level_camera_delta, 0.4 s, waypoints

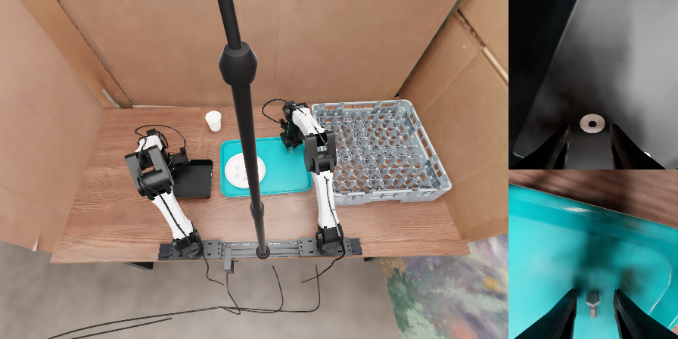R 160 970 661, 1 100 -2, 95 -1 31, 29. L -391 967 519, 0 100 -1, 51 -1 -86, 31. Camera 989, -1 87 49, 100 2 0

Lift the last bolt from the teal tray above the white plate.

R499501499501497501495 L502504498500500501501
